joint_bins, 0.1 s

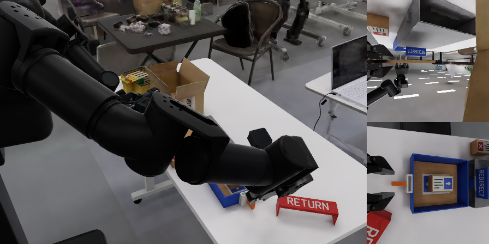R joints -63 -53 87 -56 -23 -7 62, 490 -359 73, 2 43 -90, 100 -5 0, 33. L joints -36 50 -86 -94 133 1 -34, 394 43 110, 51 -86 -2, 1 -2 100, 5. Camera 39 -869 761, 34 75 -56, 91 -42 0

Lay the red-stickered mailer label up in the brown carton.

128 128 128 128 128 128 128 77 126 143 131 107 130 126 139 0
